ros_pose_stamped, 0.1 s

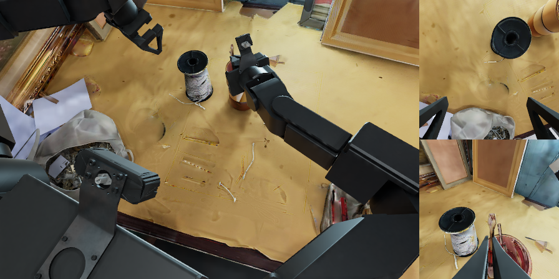R 624 65 203, 60 75 -28, 78 -62 1, 4. L 559 274 252, 20 -6 -98, -30 -95 0, 99. Base. Camera 169 -178 759, 37 31 -88, 47 -88 -11
right_pose: {position: {x: 0.6244, y: 0.0654, z: 0.2026}, orientation: {x: -0.718, y: -0.352, z: -0.543, w: 0.256}}
right_gripper: {position: 0.0043}
left_pose: {position: {x: 0.5588, y: 0.2740, z: 0.2522}, orientation: {x: 0.983, y: -0.151, z: 0.106, w: 0.016}}
left_gripper: {position: 0.0987}
base: {forward: 0.0000, left: 0.0000, turn_left: 0.000}

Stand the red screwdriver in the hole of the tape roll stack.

right_pose: {position: {x: 0.6230, y: 0.0670, z: 0.1989}, orientation: {x: -0.715, y: -0.353, z: -0.548, w: 0.254}}
right_gripper: {position: 0.0000}
left_pose: {position: {x: 0.5590, y: 0.2738, z: 0.2521}, orientation: {x: 0.983, y: -0.151, z: 0.106, w: 0.015}}
left_gripper: {position: 0.1000}
